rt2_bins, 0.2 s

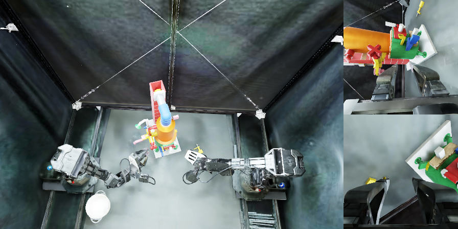R 113 -131 94, 43 30 -85, 28 85 44, 39. L 117 105 115, 75 -63 -18, -29 -7 -95, 32. Camera -207 7 1226, 44 -2 -90, 4 -100 4

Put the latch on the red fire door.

0 132 118 121 113 116 151 90 128 128 128 128 128 128 122
